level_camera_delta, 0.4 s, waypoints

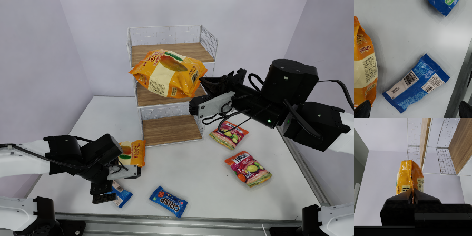R 72 223 396, -70 -1 71, 2 100 3, 2. L -206 575 302, 21 96 20, 15 17 -97, 95. Camera 668, 1 66 75, 100 -1 0

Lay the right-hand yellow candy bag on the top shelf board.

R476447577490538508498 L490529488496571545500
